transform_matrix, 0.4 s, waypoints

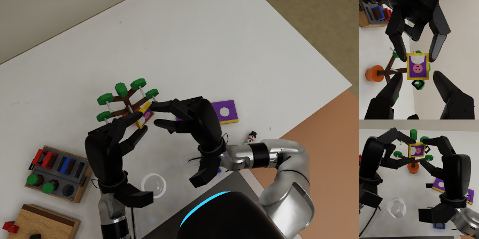R 314 -35 226, 78 61 -16, 28 -10 96, 54, tips -4 66 147, -1 135 144, -47 55 75. L 319 4 226, 33 -92 -20, 28 -11 95, 43, tips 13 76 135, 14 136 133, 55 59 66. Camera 116 21 765, 28 -17 -95, -54 -84 -1
right matrix: -0.564 0.276 0.778 0.314 0.789 -0.096 0.607 -0.035 0.242 0.956 -0.164 0.226; gripper: 0.054; thumb: -0.004 0.066 0.147; index: -0.001 0.135 0.144; middle: -0.047 0.055 0.075
left matrix: 0.900 0.284 0.332 0.319 0.374 -0.108 -0.921 0.004 -0.226 0.953 -0.203 0.226; gripper: 0.043; thumb: 0.013 0.076 0.135; index: 0.014 0.136 0.133; middle: 0.055 0.059 0.066

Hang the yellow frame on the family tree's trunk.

right matrix: -0.564 0.276 0.778 0.333 0.793 -0.083 0.604 -0.022 0.231 0.958 -0.172 0.220; gripper: 0.062; thumb: -0.004 0.067 0.147; index: -0.001 0.134 0.144
left gripper: 0.035
